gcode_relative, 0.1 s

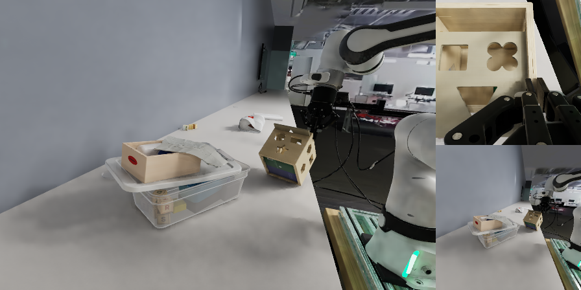R 227 -215 182, 10 22 -97, -90 45 1, 10. Camera 362 614 358, 23 -93 -29, -96 -26 7

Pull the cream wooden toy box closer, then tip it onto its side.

G91 G1 X-6.1 Y-11.8 Z-5.7 A3.8 B-2.0 C-0.1 S0.3
